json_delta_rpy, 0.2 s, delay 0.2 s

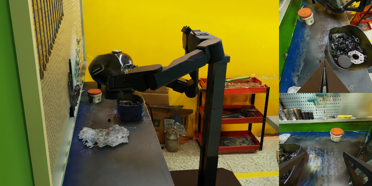R 443 -215 160, 94 3 -35, 2 -100 -3, 99. L 542 51 158, -1 -71 -70, -100 4 -3, 2. Camera 552 1791 824, -9 -94 -34, -100 10 0

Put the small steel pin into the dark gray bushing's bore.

{"left": {"position": {"x": 5.2, "y": 7.7, "z": -14.9}, "rotation": {"roll": -6.0, "pitch": -0.6, "yaw": 5.9}, "grip": 0.00}}
